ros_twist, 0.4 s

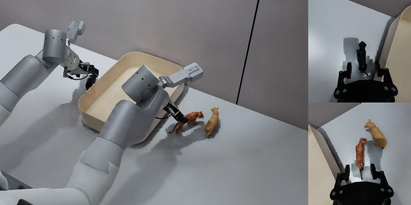R 608 -213 90, 56 -16 -81, -42 -90 -11, 48. L 612 145 87, 56 14 -82, 39 -91 11, 54. Camera -129 -573 931, 61 37 -70, 52 -86 0

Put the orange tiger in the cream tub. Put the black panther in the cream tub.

right_twist: {linear: {x: 0.047, y: -0.014, z: -0.067}, angular: {x: 0.00, y: 0.00, z: 0.00}}
right_gripper: {position: 0.048}
left_twist: {linear: {x: 0.046, y: 0.010, z: -0.066}, angular: {x: 0.00, y: 0.00, z: 0.00}}
left_gripper: {position: 0.052}
